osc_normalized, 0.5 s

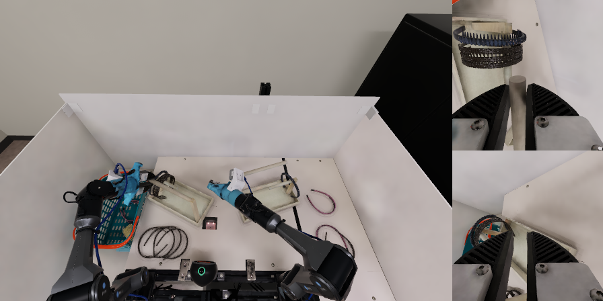R 337 10 213, 65 54 -53, 9 -75 -66, 14. L 334 274 242, 63 -31 -72, 64 -31 70, 17. Camera -61 -38 923, 64 0 -77, 1 -100 1

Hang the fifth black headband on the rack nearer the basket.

[-0.126, -0.291, -0.010, 0.044, 0.197, -0.225, 0.69, 0.000, 0.000, 0.000, 0.000, 0.000, 0.000, 1.00]
